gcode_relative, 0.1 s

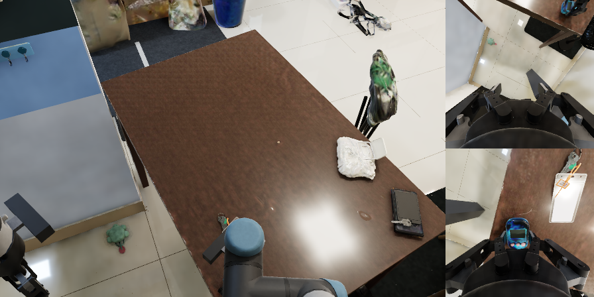R 393 -145 32, 0 0 -100, 73 -68 0, 49. L 324 254 301, -2 2 -100, -65 -76 0, 85. Camera 103 -97 967, 61 -1 -79, -2 -100 0

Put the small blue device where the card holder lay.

T1 G91 G1 X0.0 Y0.0 Z0.0 A0.0 B0.0 C0.0 S84.7
